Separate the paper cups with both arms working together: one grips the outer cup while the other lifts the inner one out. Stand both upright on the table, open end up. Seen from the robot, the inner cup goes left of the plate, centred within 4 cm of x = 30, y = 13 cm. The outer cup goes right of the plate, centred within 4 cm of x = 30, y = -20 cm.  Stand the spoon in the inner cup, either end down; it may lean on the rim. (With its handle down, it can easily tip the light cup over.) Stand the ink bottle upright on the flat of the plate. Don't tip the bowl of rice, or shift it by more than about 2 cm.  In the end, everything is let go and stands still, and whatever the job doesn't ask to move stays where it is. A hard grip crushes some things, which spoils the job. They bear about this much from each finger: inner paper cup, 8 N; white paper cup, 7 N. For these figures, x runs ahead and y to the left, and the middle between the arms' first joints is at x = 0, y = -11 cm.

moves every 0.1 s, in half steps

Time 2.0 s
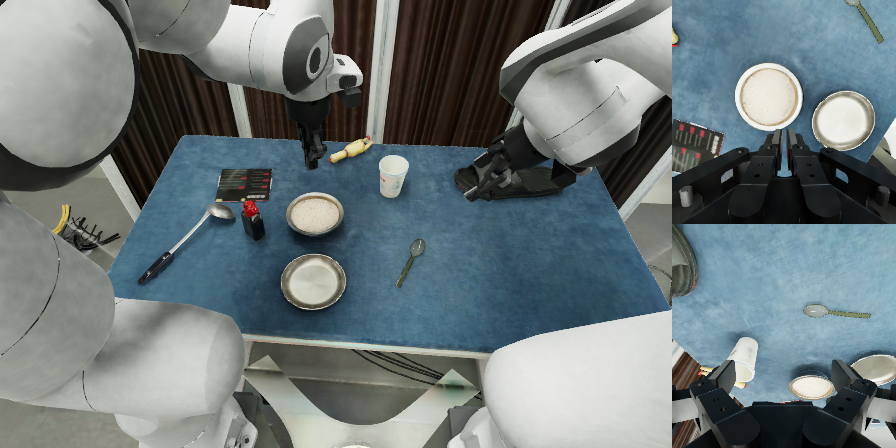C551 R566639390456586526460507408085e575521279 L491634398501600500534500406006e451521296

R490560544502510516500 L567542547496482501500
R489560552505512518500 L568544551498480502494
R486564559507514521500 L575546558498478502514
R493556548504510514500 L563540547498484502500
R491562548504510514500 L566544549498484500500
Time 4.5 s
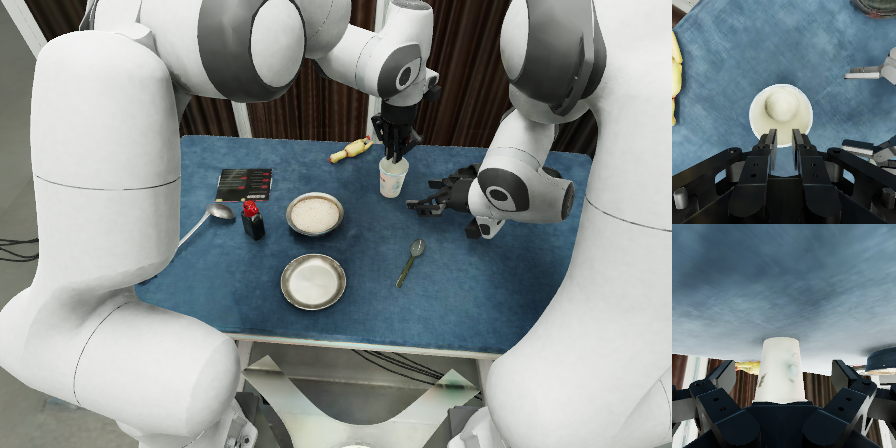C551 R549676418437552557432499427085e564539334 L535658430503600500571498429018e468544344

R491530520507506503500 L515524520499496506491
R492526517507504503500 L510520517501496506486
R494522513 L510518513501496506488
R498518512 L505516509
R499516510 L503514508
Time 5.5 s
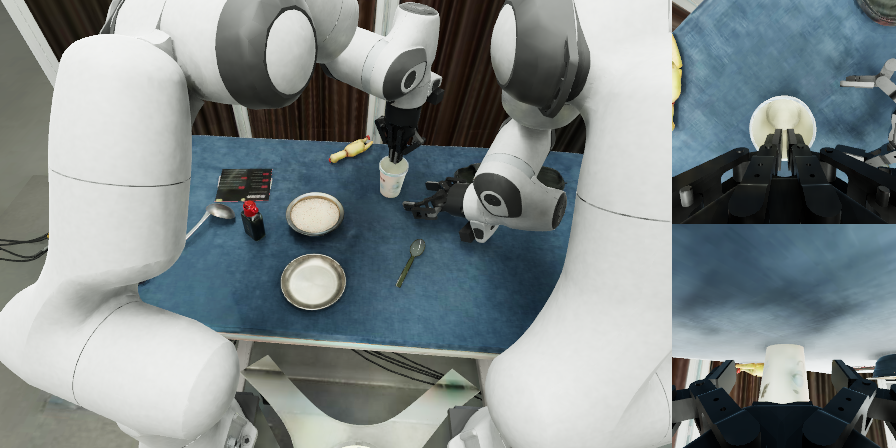C551 R548679420437550560431499428085e564542338 L537660432500600500572500431006e470547346

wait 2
R500494498 L498496498
R500494498 L498496498
R502494498 L497496496
R502494498 L497496496
R502494498 L497496496
R502494498 L497496496
R502494498 L497496496
R502494498 L497496496
R502494498 L497496496
R500494498 L497496496
R499494496 L497496496
R499496496 L497496496
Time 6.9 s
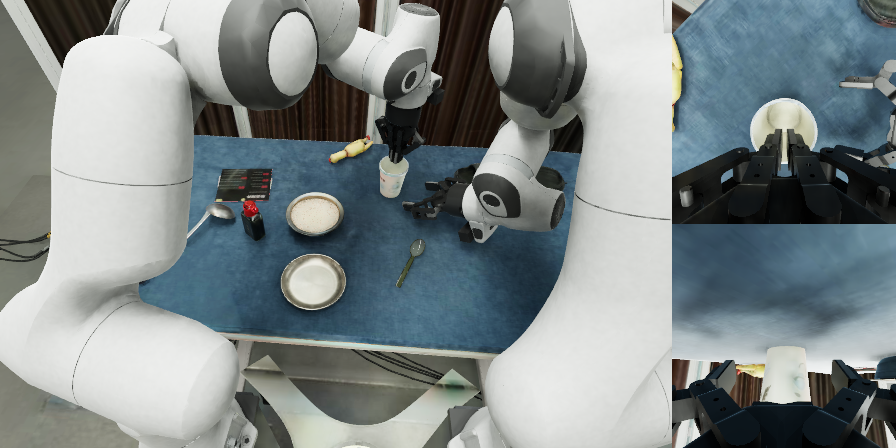C551 R548680421437550560431500428085e564542338 L537661433500600500572500431006e470548347

R499496496 L497498496
R499498496 L497498496
R499498496 L497500496
R501500494 L497500496
R501500494 L497500496
R501500494
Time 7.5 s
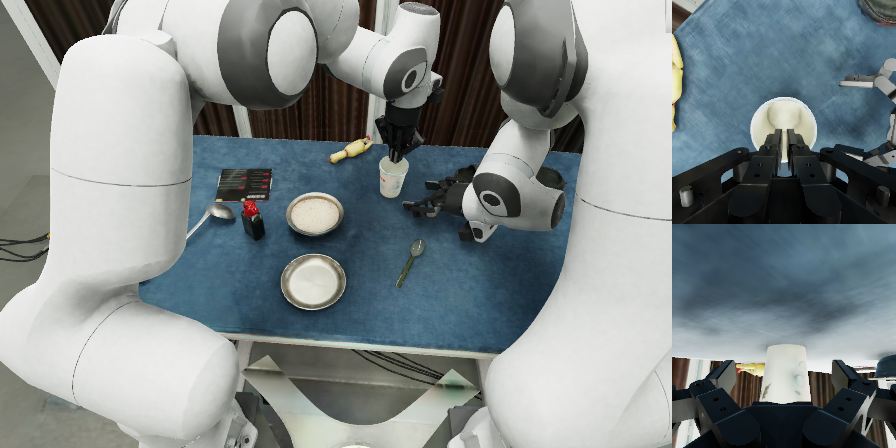C551 R548679421437549560431500428085e564542338 L537660432500600500572500431006e470548347

R501500496
hold
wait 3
R479500519 L503510504
R460500534 L503518506
R455500539 L503520506
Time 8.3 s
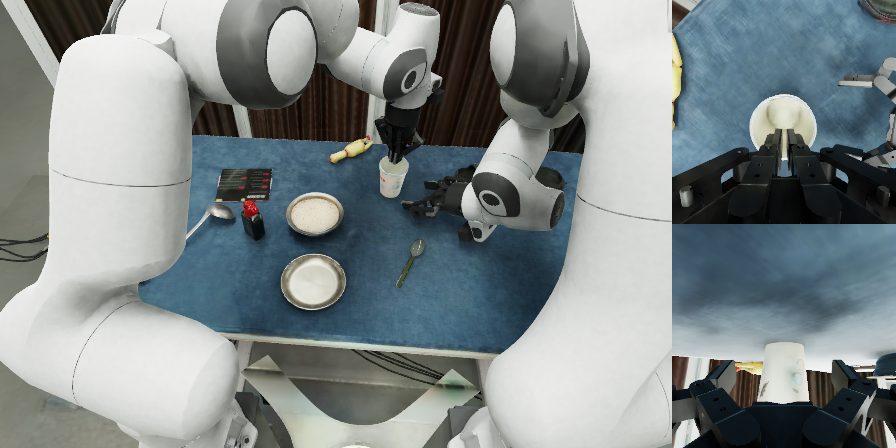C551 R547679421437549560431500428085e563542338 L537661432500600500572500431006e470547346

R450502548 L505524507
R452504547 L507526509
R458508546 L508528511
R466512543 L510528511
R471516540 L510528513
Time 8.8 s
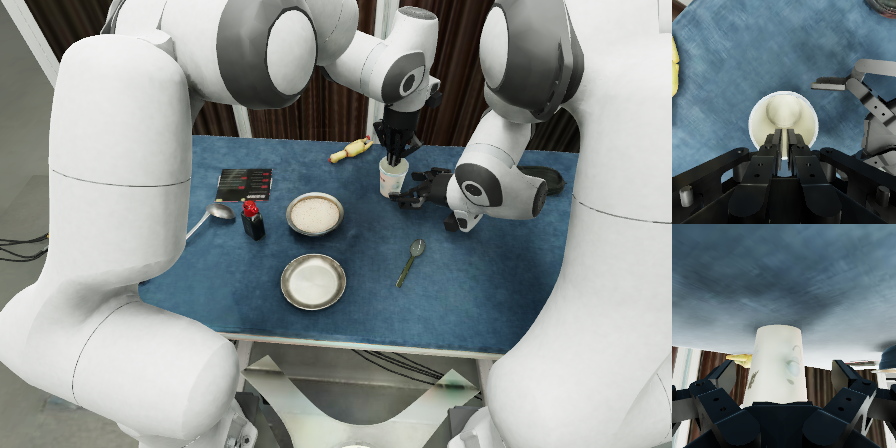C551 R540676426437549560432501427085e561542337 L536662431499600499572500431006e470547347

R477520536 L512526512
R481522533496504501491 L512528512
R481526533494504501491 L510528511
R479526533494502501492 L510530511
R477528536 L507530509
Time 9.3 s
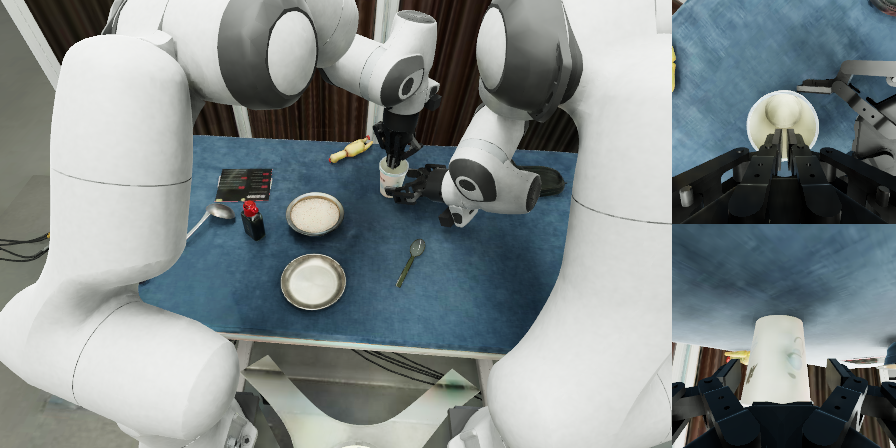C551 R538675429437549560431501427076e560542337 L536664431499600499572500431006e470548347

R478530531 L510526511
R484532527 L510524513
R487534524 L512520512
R491534522 L512520514
R491532522 L512520514
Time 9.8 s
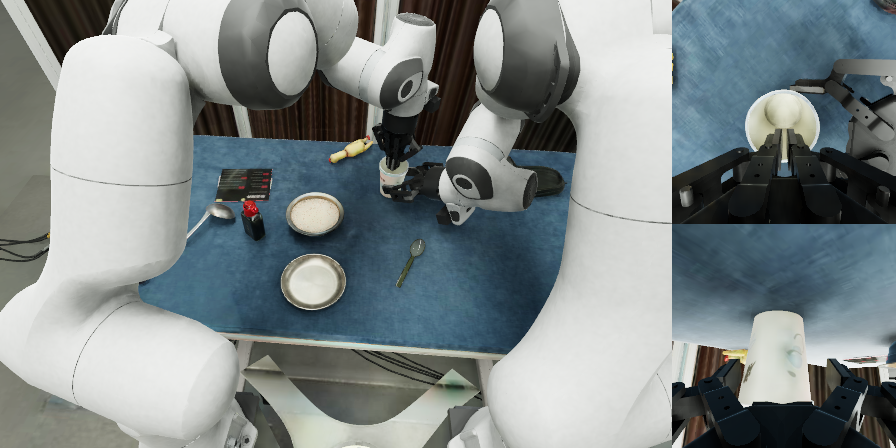C551 R536675430437549560431500427076e559543338 L536665431500600499572500431006e470548347

R491532522 L510518513
R491530522 L510514511
R492524515 L508506511
R495516509 L507498509
R501506504 L505494505
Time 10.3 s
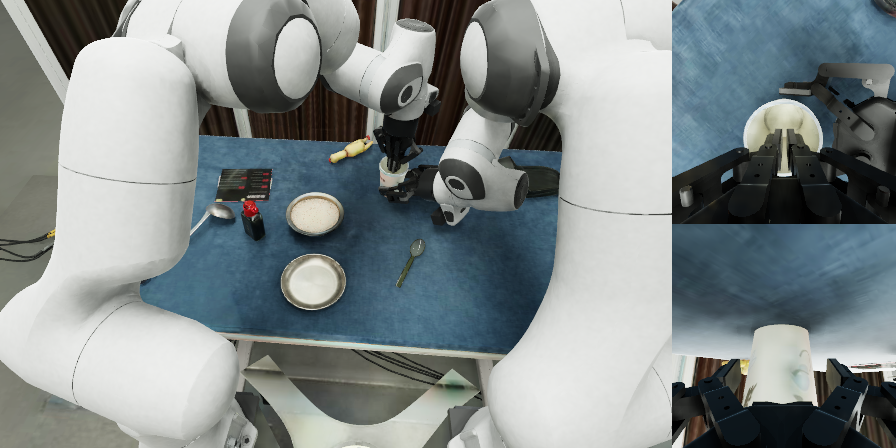C551 R535680432437550559431499428076e558546341 L537667432501600500572500430006e471550349

R504496499 L502494502
R504490497 L498496498
R504488497 L495498497
R503490495 L495500495
R503490495 L495500495
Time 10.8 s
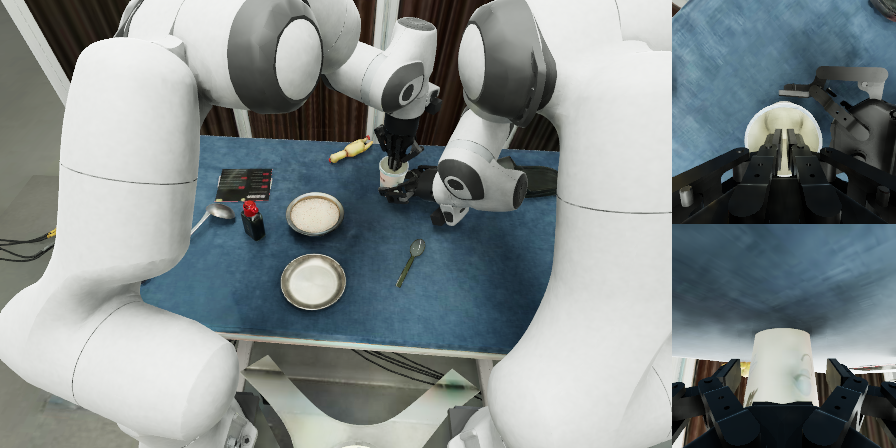C551 R535680433437550559431499428076e558547342 L537667433500600500572500431006e471550349

R503490495 L497500496
R503490495
R503490495
R503490495
R503492493
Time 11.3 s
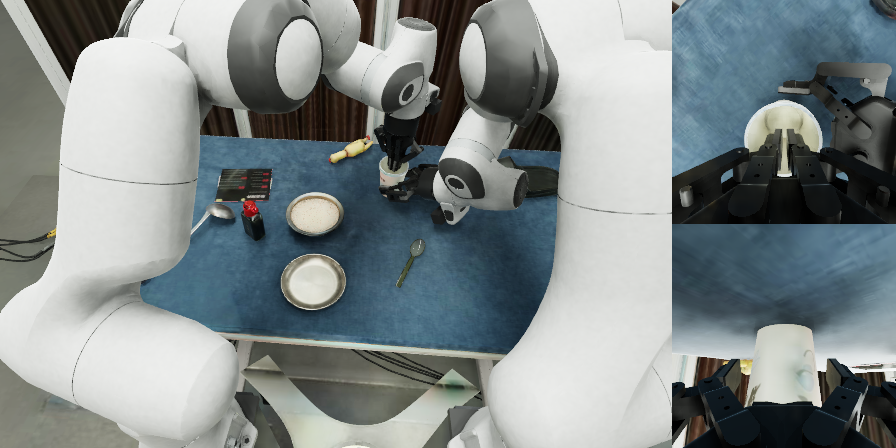C551 R535679433437550560431499428076e558546341 L537667432500600500572500431006e471550349

R501496492
R501498492
R499500492
R499500496
hold
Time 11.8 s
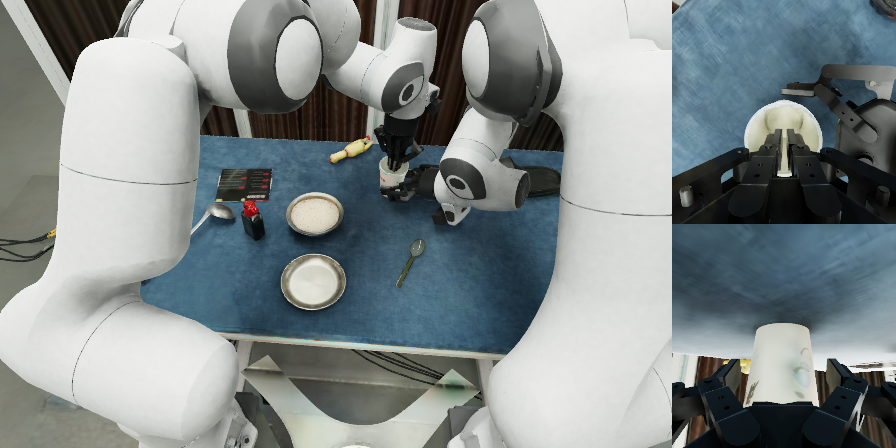C551 R535679432437550560430499428076e558545341 L537667432500600500572500431006e471550349

hold
hold
L500498498500500500522
L500498498500500500522
L498498498500500500520
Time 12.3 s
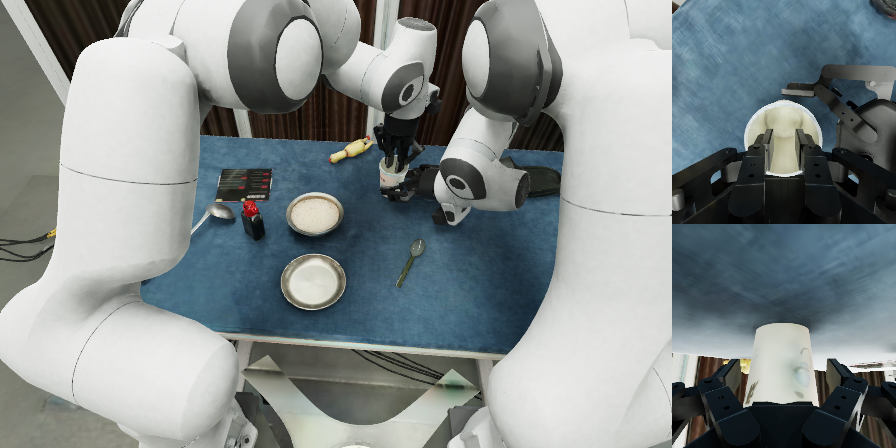C551 R535679432437550560430499428076e558545341 L537667432500600500572500431024e471550349

L498498498500500500507
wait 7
L498504498500510500500
L498510498500520500500
L500510498500520500500
L502514498500526498500
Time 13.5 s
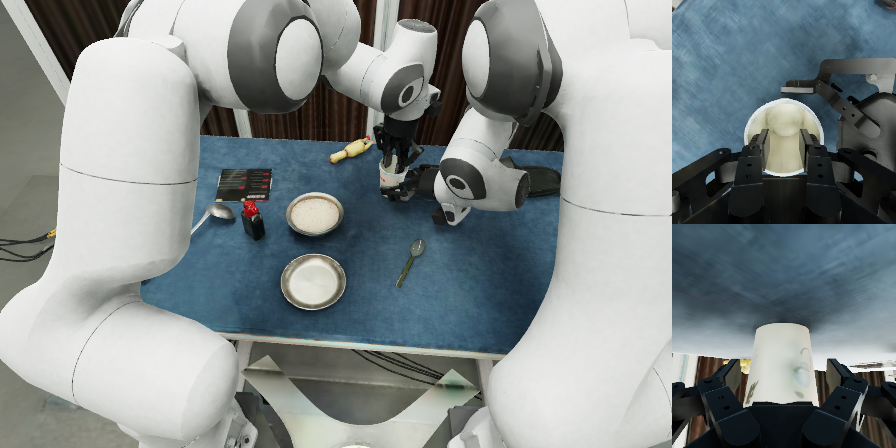C551 R535679432437550560430499428076e558545341 L537668432499600500568501427028e471550349

L502518500500530498500
L504516501499526496500
L504520501499528496500
L505526503499530496500
L505526503499524496500
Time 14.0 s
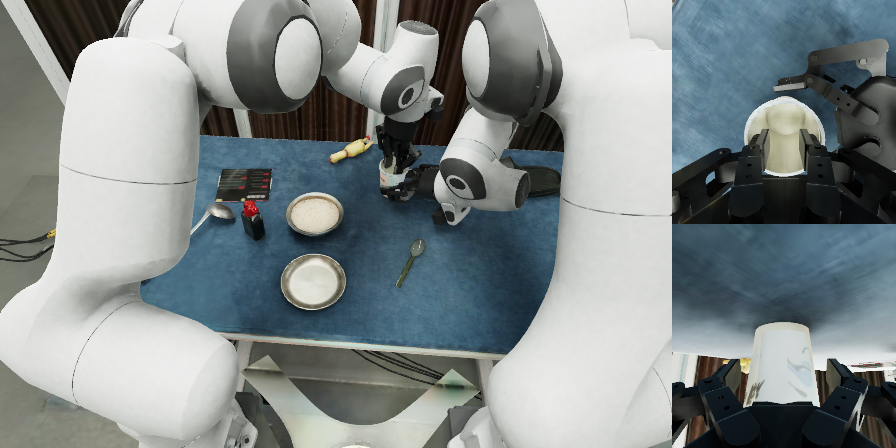C551 R535679432437550560431499428076e558545341 L536668432498600500556501417028e471550349

L505532503497526494500
L505538503497530494500
L505544505497536494500
L505550505497538494500
L505554505497538494500
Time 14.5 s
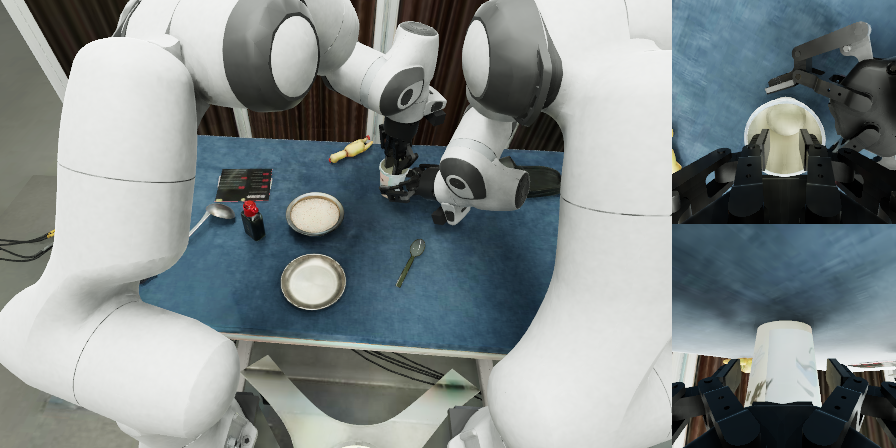C551 R535679432437550560431499428076e558545341 L536668431498600501541501409028e470550349

L505560505497538494500
R500500500 L500500500500500500500
L500500500500500500500
hold
hold
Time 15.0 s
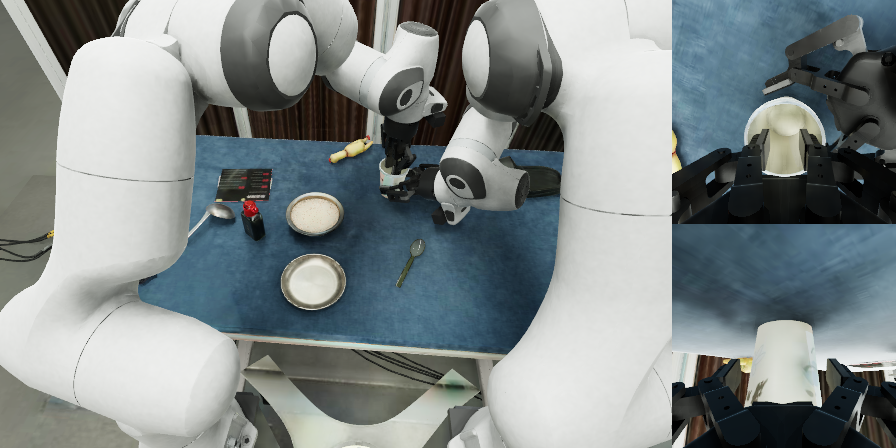C551 R535679432437550560431499428076e558545341 L536668431498600501536502407028e470550349

L500494500
L500488500
L500484500
L500480500
L502478500
L502476500
L504482497
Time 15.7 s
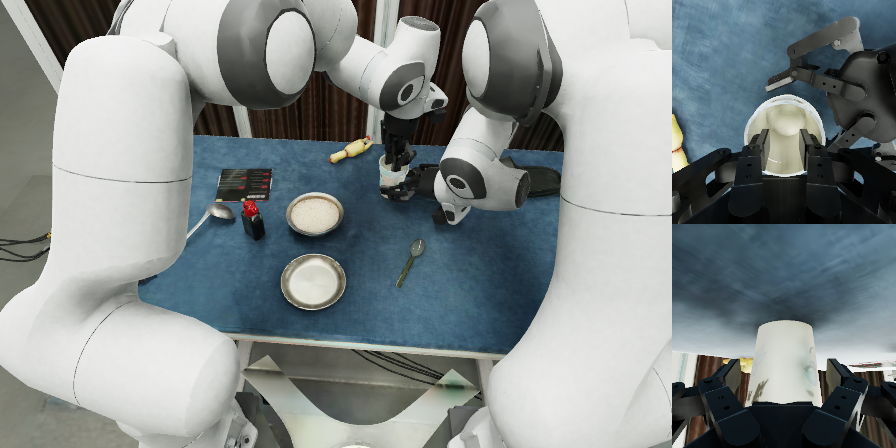C551 R535679432437550560431499428076e558545341 L536666432497600501536502407028e470549348

L504488497
L504494497
L504496497
L504498497
L504498497
hold
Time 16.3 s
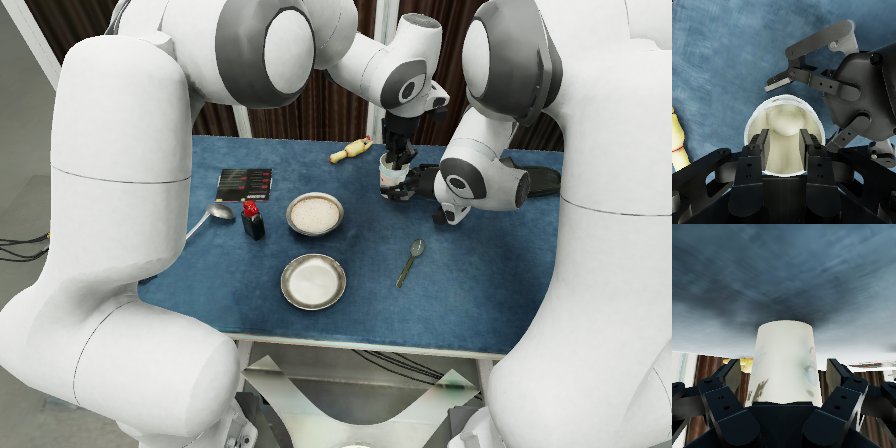C551 R535679432437550560431499428076e558545341 L536664431497600501536502407028e470549348

hold
hold
hold
hold
hold
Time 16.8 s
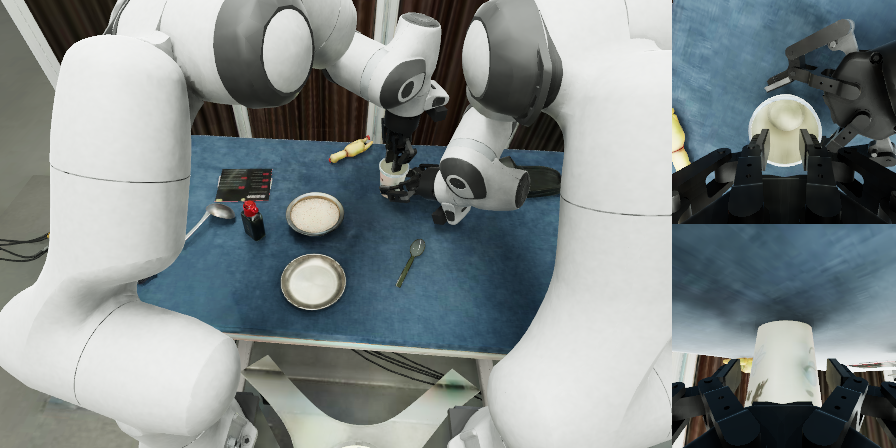C551 R535679432437550560431499428076e558545341 L536664432497600501535502406028e469549348

hold
hold
hold
hold
hold
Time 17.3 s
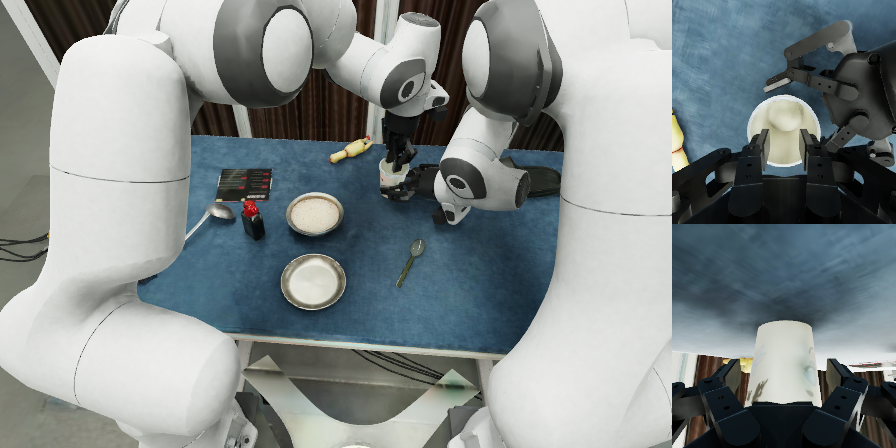C551 R535679432437550560431499428076e558545341 L536664431498600501535501406028e469549348

hold
R499502496 L504500501497502496478
R497502494 L507502503497502494478
R497502494 L507508503497502494481
R497502494 L505512505
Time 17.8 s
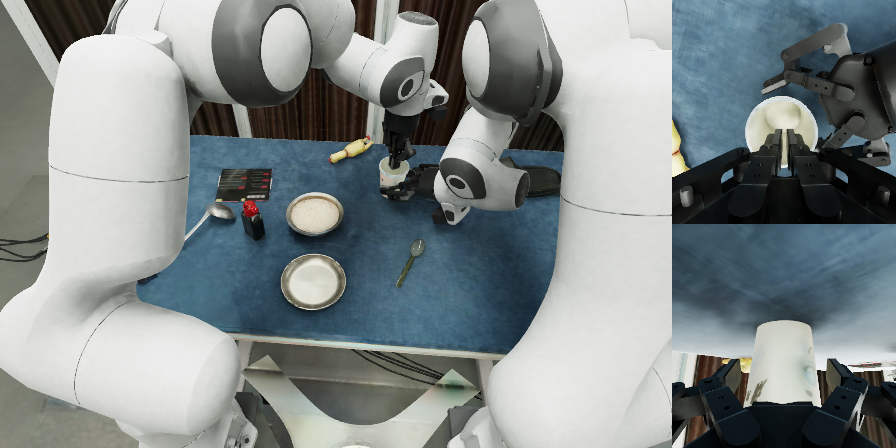C551 R535679432437550560431499428076e558545341 L537664431499600499534500406006e469549348

R499502494 L505516503
R499502494 L504520501
R501502494 L504520501
R501502494 L504520501
R501502494 L505520503
R501502496 L507518505
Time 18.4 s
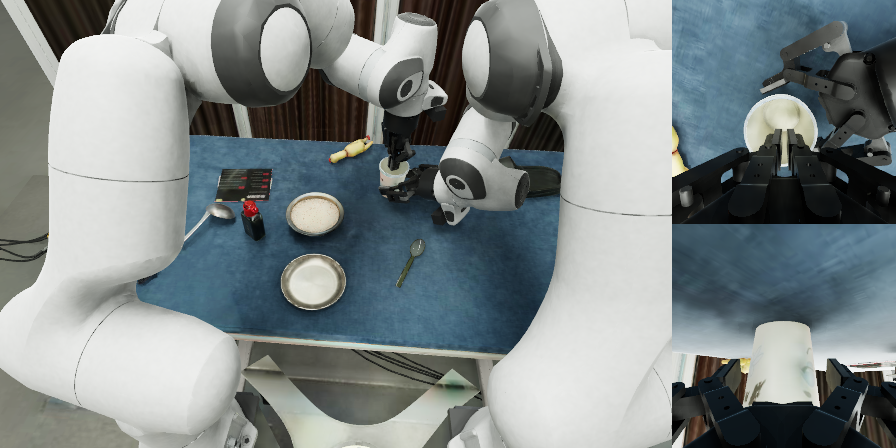C551 R535679432437550559431499428076e558545341 L536665431499600499534499406006e469549348

R501502496 L507516505
L507514505
L505510505
L503504504
L503498504
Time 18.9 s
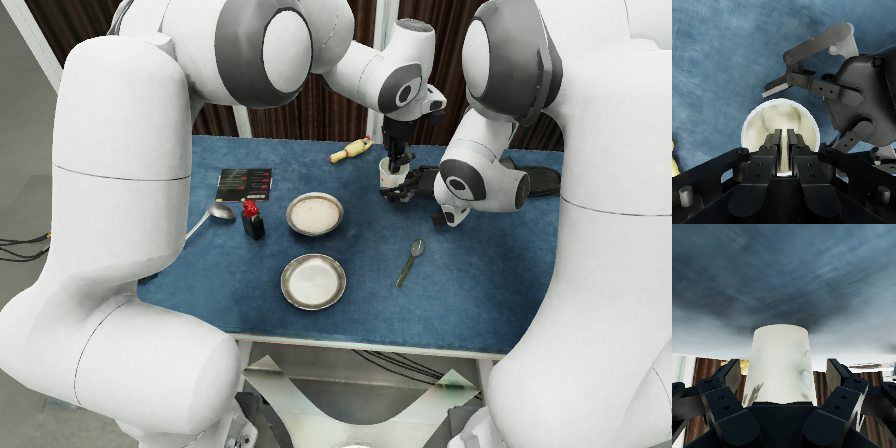C551 R535679431437550559431499428076e558545341 L537667431501600499534499406006e469550349

L503496504
L501494504
L501496504
L501496504
hold
hold
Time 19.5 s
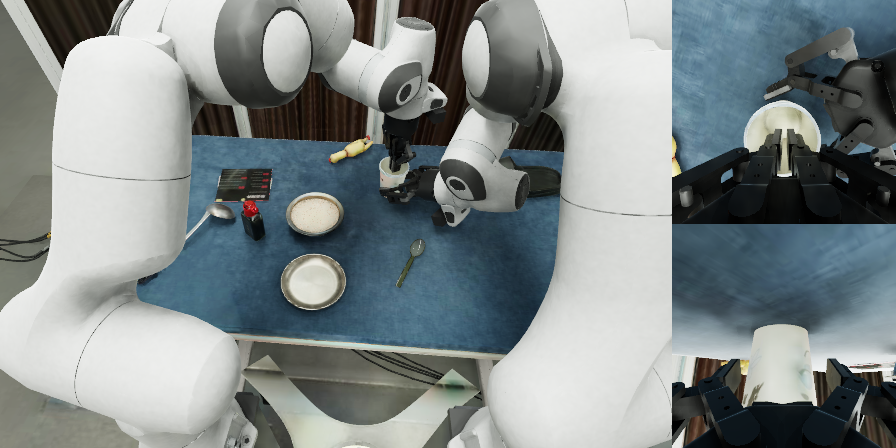C551 R535679431437550559431499428076e558545341 L537666431501600499534499406006e469550349

hold
hold
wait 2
L498502498500500502522
L498500500500500502522
L498500500500500502520
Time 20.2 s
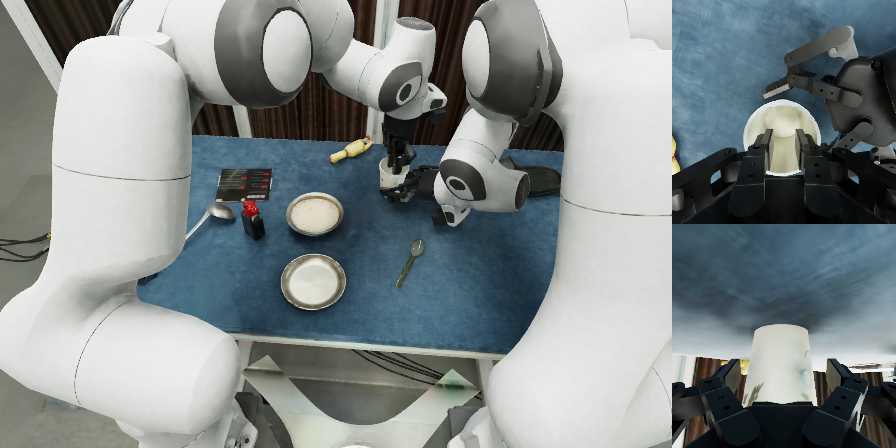C551 R535679431437550559431499428076e558545341 L537667431501600499534499406025e469550349

L500500500500500500507
hold
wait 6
L500506500500510500500
L500512500500520500500
L500512500500518500500
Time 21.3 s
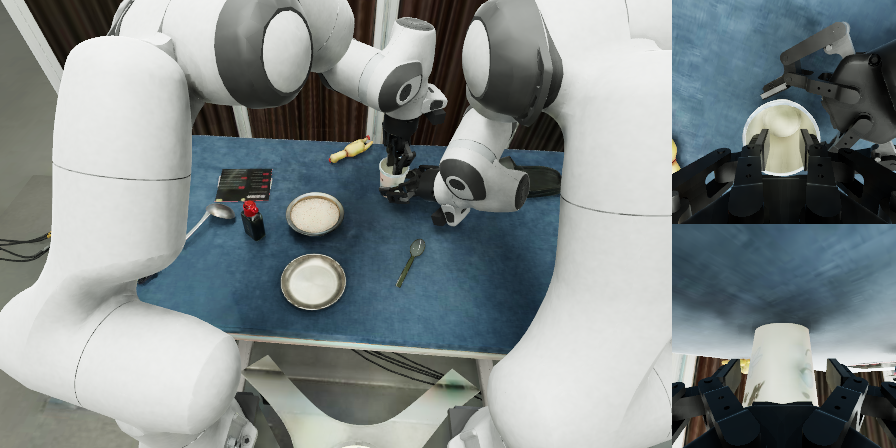C551 R535679432437550560431499428076e558545341 L537667431501600499529498404028e469550349

L500516502502522500500
L498520502502526500500
L501516504502520500500
L498520502502522500500
L498526502500526500500
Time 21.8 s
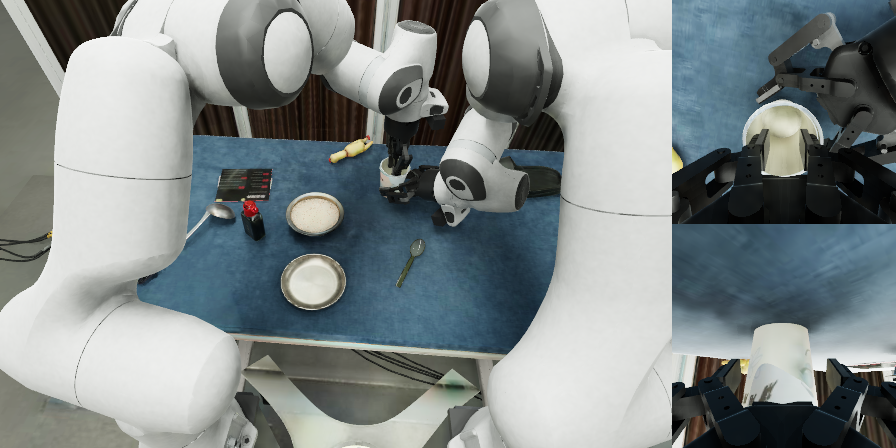C551 R535679431437550560431499428076e558545341 L537668431500600499518499402028e469551350

L498526502500520498500
L498530502500522498500
L496536501500526498500
L496536501500520500500
L496542499500522500500
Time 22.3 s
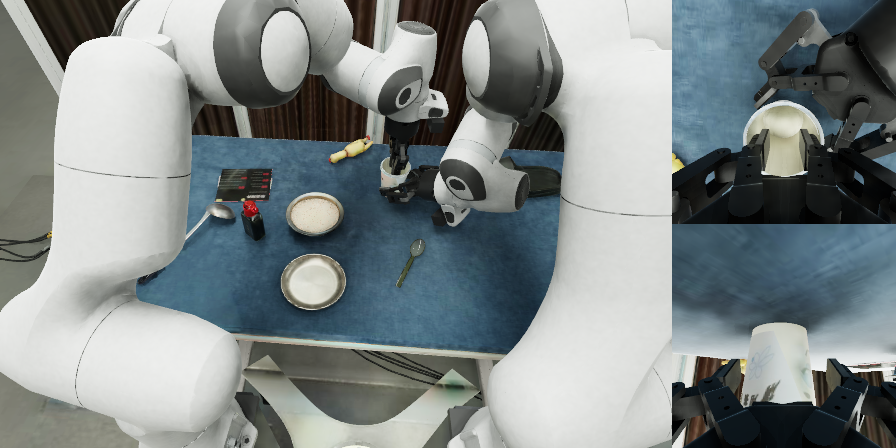C551 R535679431437550560431499428076e558545341 L537668431500600500502500400028e468551351

L496546499498526500500
L500500500500500500500
L500500500500500500500
hold
hold
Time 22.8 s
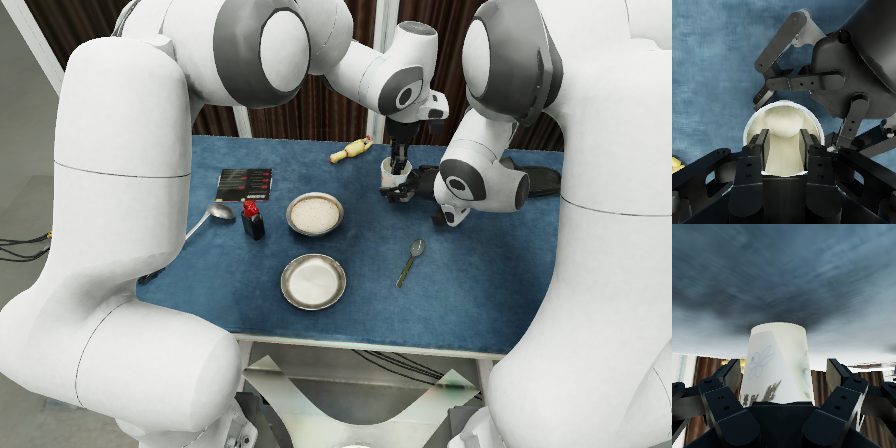C551 R535679431437550560431499428076e558545341 L538668431500600500497500400028e468551351

L500494500
R502500502 L500488500
L498486500
L498480498
L495478497
L493474497
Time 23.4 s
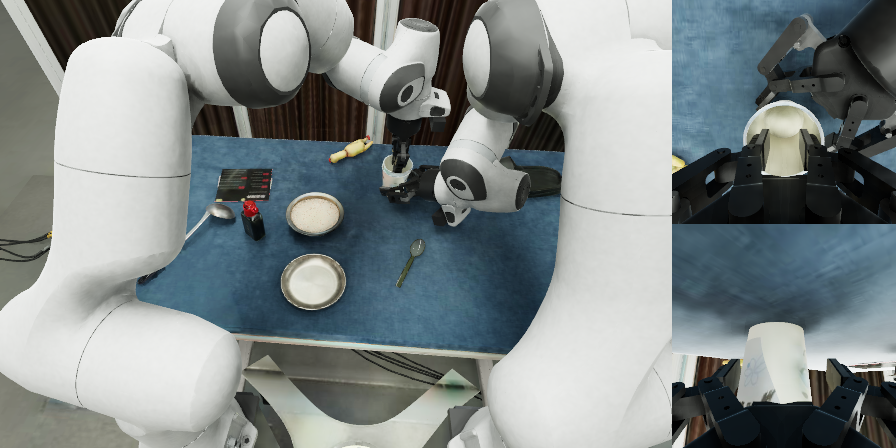C551 R535679432437550560431499428076e558545341 L538667432500600500497500400028e468551351

L493476495
L491480493
L491484493
L491484491
L491486491
L491486491
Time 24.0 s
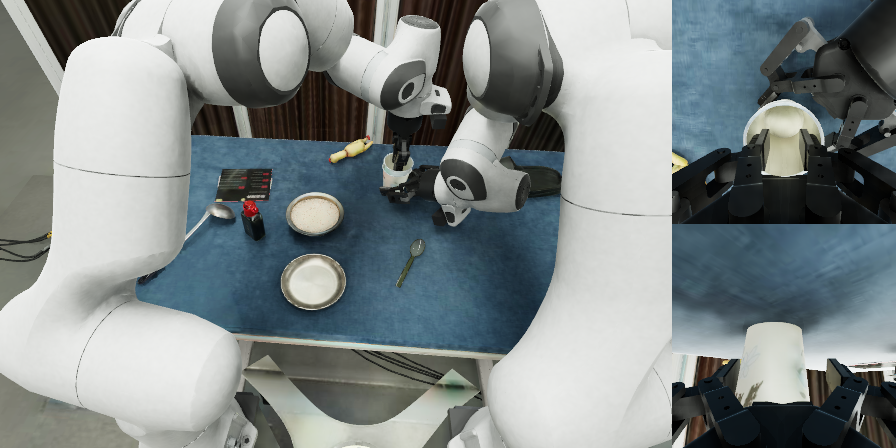C551 R535679432437550560431499428076e558545341 L539666432500600500497500400028e468551351

L491486491
L491488491
L493492491
L495498491
L497502490
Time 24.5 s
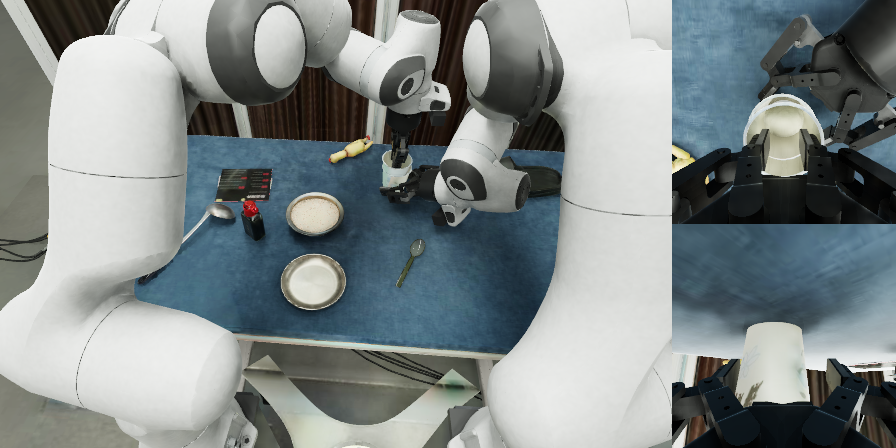C551 R535679432437550560431499428076e558545341 L537664432499600500497500400028e468550350

L499504494
L502504498
L504502501
L505500503
L505500503
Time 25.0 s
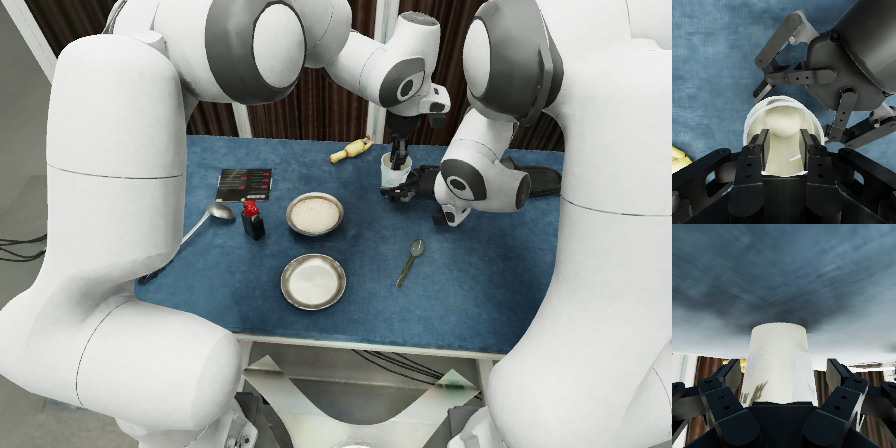C551 R535679432437550560431499428076e558545341 L537664431499600500497500400028e467549349

L505500503
L503500504
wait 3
R500500502
R503500504
R503500504
R503500504
hold
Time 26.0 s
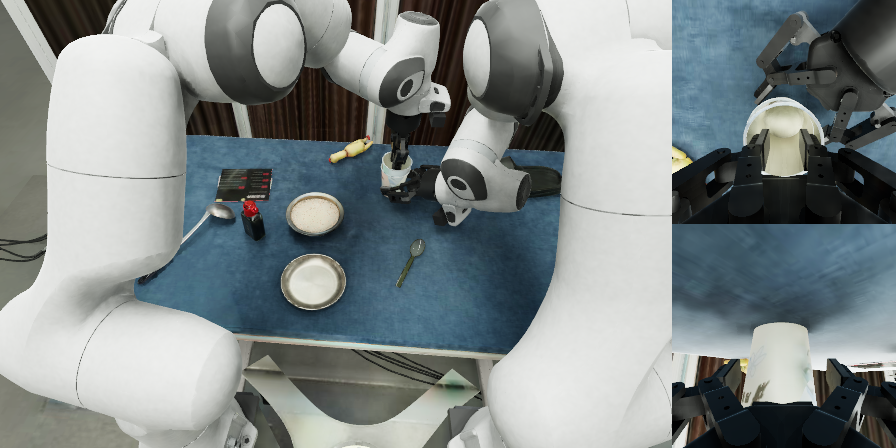C551 R536679432437550560430499428076e558545341 L537664431500600500498500400028e467549349

hold
hold
hold
hold
hold
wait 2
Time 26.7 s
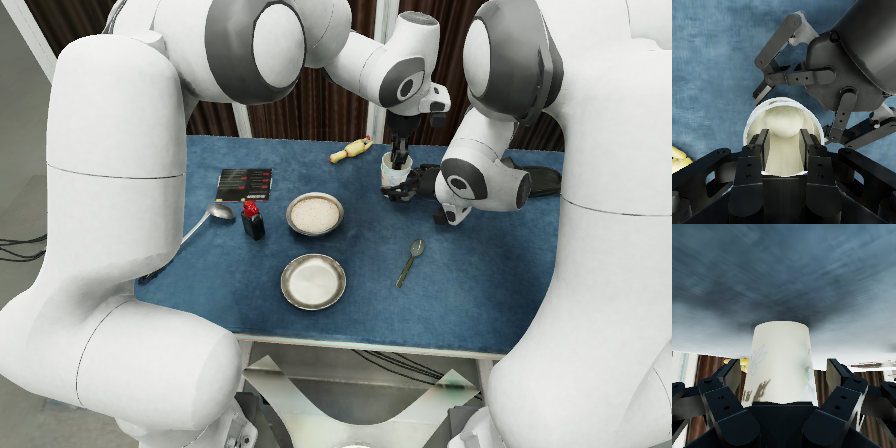C551 R536679432437550560431499428076e558545341 L537664431500600500498500400028e467549349

hold
hold
hold
hold
hold
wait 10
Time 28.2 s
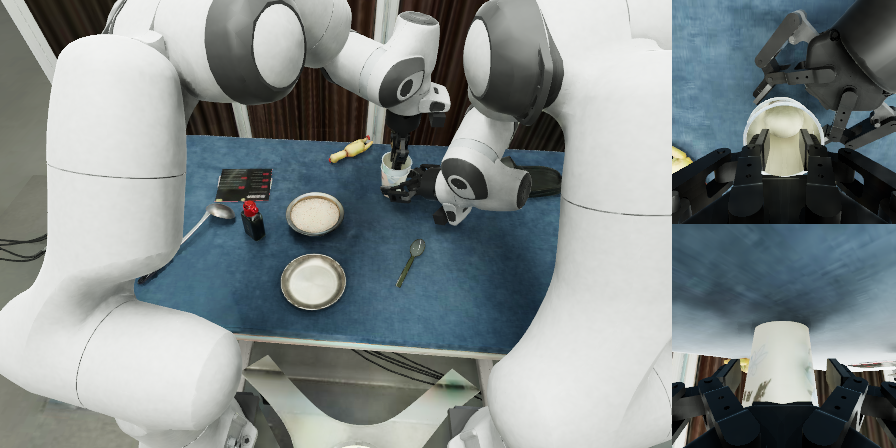C551 R536679432437550560431499428076e559545341 L537664431500600500498500400028e467549349

R500504500500500500484
R500504500500500500484
R500504500500500500485
R500504500
R500502500
R498502500
R498502500
R498502500
R498502500
R498502500
R498502500 L502498500
R498502500 L502494500
R500502500 L502466500
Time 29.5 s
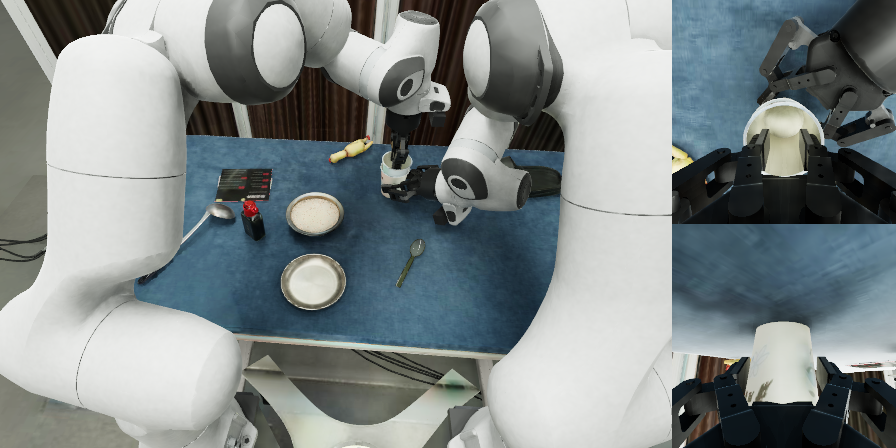C551 R536679432437550560431499428059e559545341 L537664432500600500497500400028e467549349

L500440498
L499416496
L495396491
L490388483
L483388478
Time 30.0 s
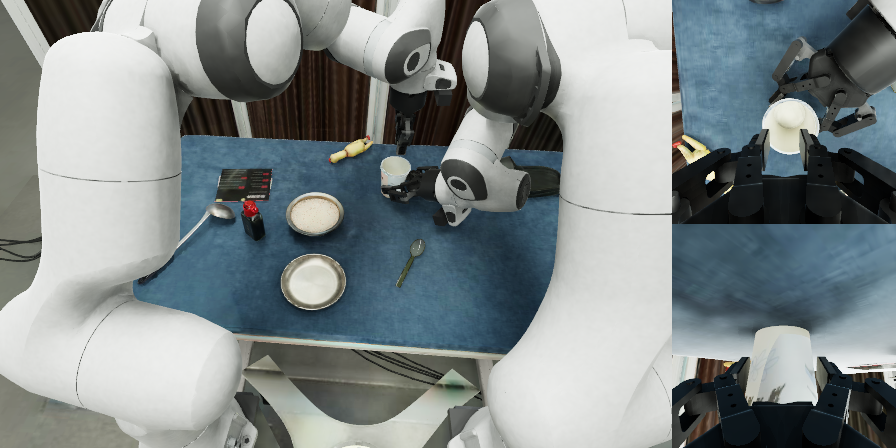C551 R536680432437550559431499428059e558546341 L539651433501600500498500400028e467546346

R498496502 L458418460499490504500
R498494502 L433450441499478504500
R500494502 L415478429499470504500
R500496500 L399498418499466504500
L395504414501464504500
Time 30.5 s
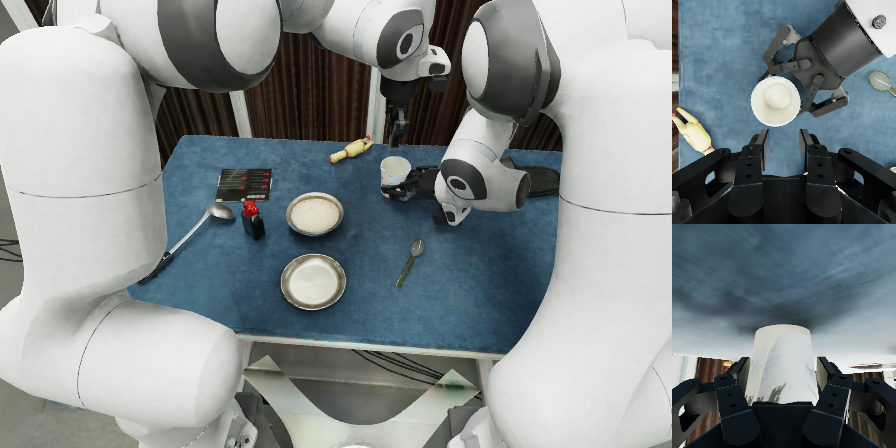C551 R536679432437550559431499428059e558546341 L532644427502600499509499400028e463538339

L392506410503462504500
L412500424503470504500
L412498424503470504500
L412498422503468504500
L405502419505464503500
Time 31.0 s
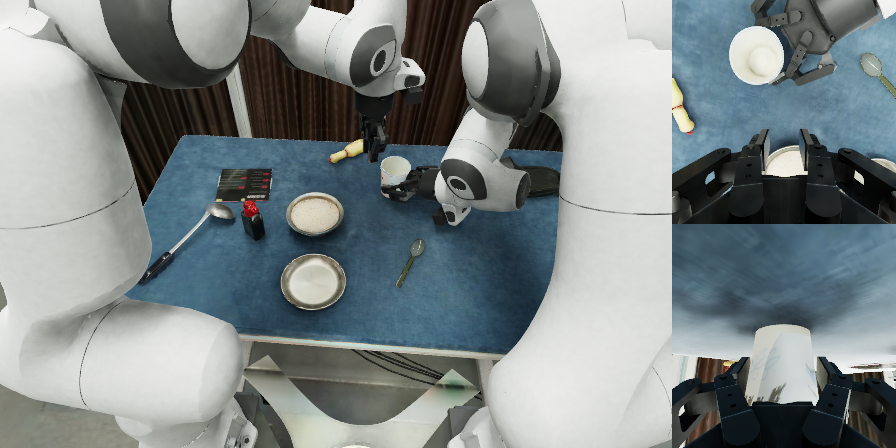C551 R536679432437550559431499428059e558546341 L519646418502600498526498403028e459531329

L419502429505470503500
L414502425505470505500
L412502422503468504500
L405502417503464504500
L419500429503470504500
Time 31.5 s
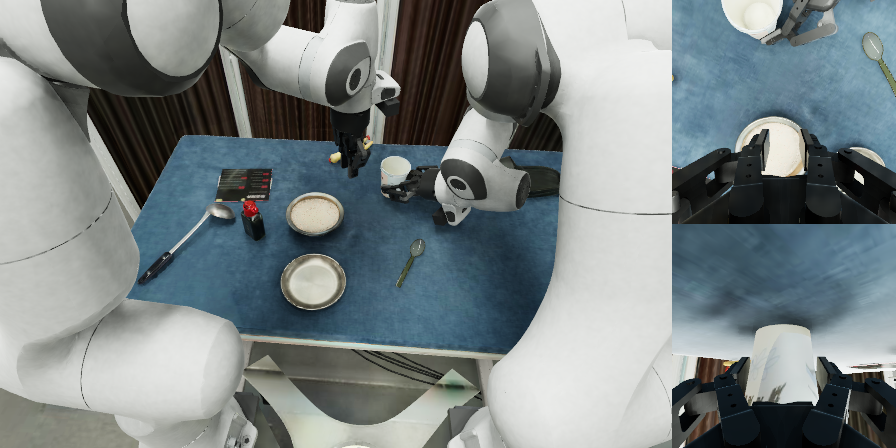C551 R536679432437550559431499428059e558546341 L507648408502600498542497409028e455526320

L415500427505470505500
L412502424505468505500
L407504418505464503500
L419502429505470503500
L415502427505470503500
